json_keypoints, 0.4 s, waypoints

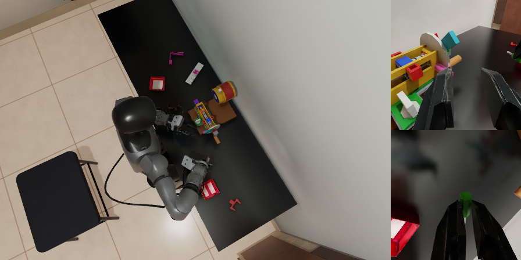R 200 -182 86, 31 25 -92, 67 63 40, 10. L 219 -32 126, 68 -72 -13, -73 -69 0, 29. Camera 87 -322 1257, 12 25 -96, 90 -44 0
{"right": {"points": [162.6, -212.1, 196.1, 190.3, -191.8, 80.1, 210.4, -173.1, 92.1]}, "left": {"points": [137.3, 53.9, 141.7, 201.5, -49.2, 125.8, 236.9, -15.5, 125.8]}}

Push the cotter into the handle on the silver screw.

{"right": {"points": [193.4, -193.2, 193.1, 225.8, -133.2, 93.9, 231.0, -118.5, 106.4]}, "left": {"points": [137.4, 53.9, 141.6, 201.7, -49.0, 125.7, 236.9, -15.6, 125.7]}}
